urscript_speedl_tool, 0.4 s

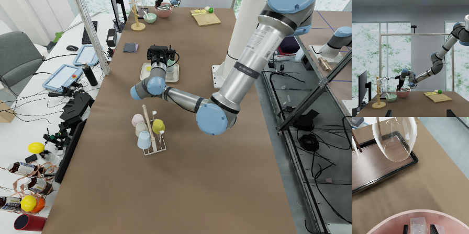R -187 924 2127, -29 92 27, 54 -8 84, 35. L -69 580 868, 5 0 100, 100 0 -5, 83. Camera 1013, 0 82 57, 100 -1 0

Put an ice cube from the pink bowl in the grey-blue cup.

speedl(in_tool([0.001, 0.001, 0.002, 0.00, 0.00, 0.00]), a=5) # right
rq_move(255) # right
speedl(in_tool([0.000, 0.000, 0.000, 0.00, 0.00, 0.00]), a=5) # left
rq_move(17) # left
